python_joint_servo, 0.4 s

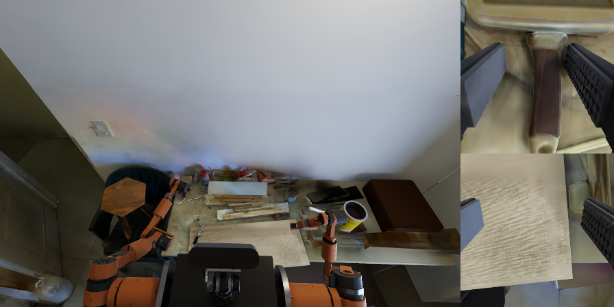R joints 121 -66 -84 -117 30 133 9, 372 -399 183, 25 1 -97, 1 -100 -1, 72. L joints -121 -94 110 -61 2 72 -24, 681 334 16, 36 2 -93, 5 -100 0, 46. Camera -80 -14 1319, 66 1 -75, 3 -100 1
right.servo_j([2.118, -1.151, -1.472, -2.037, 0.528, 2.323, 0.150])
right.gripper.move(0.072)
left.servo_j([-2.109, -1.645, 1.925, -1.071, 0.032, 1.261, -0.413])
left.gripper.move(0.046)

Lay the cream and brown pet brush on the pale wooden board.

right.servo_j([2.113, -1.154, -1.473, -2.041, 0.527, 2.321, 0.153])
left.servo_j([-2.111, -1.646, 1.925, -1.076, 0.038, 1.264, -0.412])
left.gripper.move(0.000)
